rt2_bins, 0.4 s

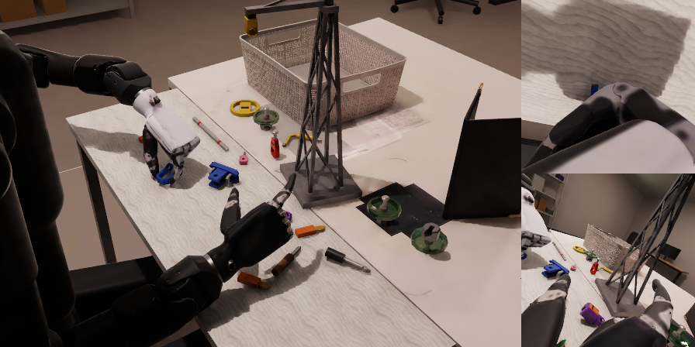R 406 -112 123, 55 83 11, 73 -53 43, 93, tips 6 68 173, 6 176 173, -12 101 122, -23 102 121, -37 101 123. L 314 137 14, -47 -27 -84, 50 -86 0, 31, tips 29 106 163, 31 161 168, 30 111 106, 50 114 101, 65 118 97. Camera 47 -779 683, 39 72 -58, 88 -48 -1

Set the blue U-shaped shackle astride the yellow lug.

0 128 128 128 128 128 128 0 128 128 128 128 128 128 128 128 128 128 128 128 128 128 128 127 129 127 129 128 128 205 128 128 128 128 128 128 128 128 128 128 128 128 128 128 128
